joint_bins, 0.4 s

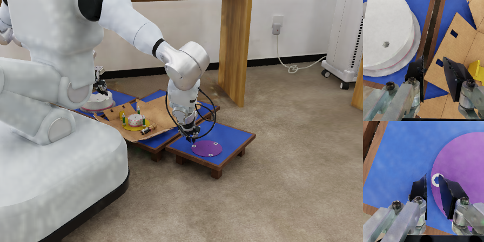R joints -58 24 -22 99 64 -17 13, 357 -323 128, 48 15 -86, 30 -95 0, 15. L joints 40 -36 43 -123 -83 -2 -73, 350 200 227, 58 13 -80, 22 -98 0, 25. Camera -823 -1100 959, 73 51 -46, 58 -82 0

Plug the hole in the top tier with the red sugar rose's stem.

128 128 128 128 128 128 128 37 140 141 107 123 114 111 118 66
